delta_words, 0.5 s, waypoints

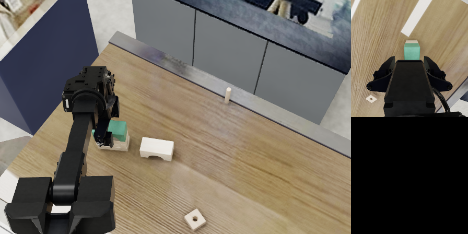R -119 763 416, -1 100 1, 11 -1 99, 55. Camera 841, 0 87 50, 100 0 0

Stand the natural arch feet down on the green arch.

R right 66 near 10 cw 2 open 1
